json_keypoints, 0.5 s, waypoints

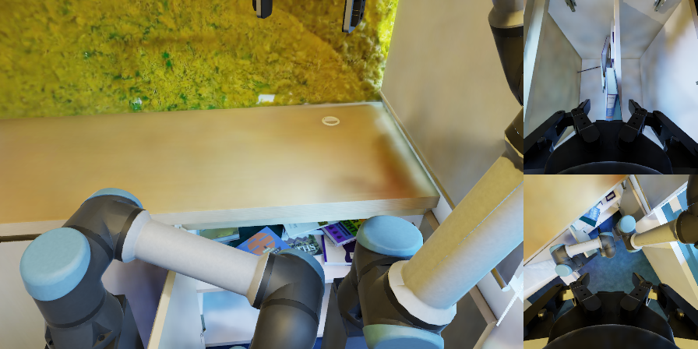R -99 -98 1063, 0 0 -100, -57 -82 0, 85. L 253 -125 23, 92 -39 1, 2 1 -100, 76. Camera -504 -18 1183, 79 -7 -61, -9 -100 0
{"right": {"points": [-98.4, -97.4, 1183.2, -68.9, -54.4, 1063.1, -128.5, -140.8, 1063.4]}, "left": {"points": [142.3, -78.3, 21.3, 253.6, -124.7, -25.2, 252.0, -125.5, 70.6]}}

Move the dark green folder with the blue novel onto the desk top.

{"left": {"points": [169.6, -92.2, 9.0, 284.3, -133.8, -33.7, 279.3, -135.1, 62.2]}}
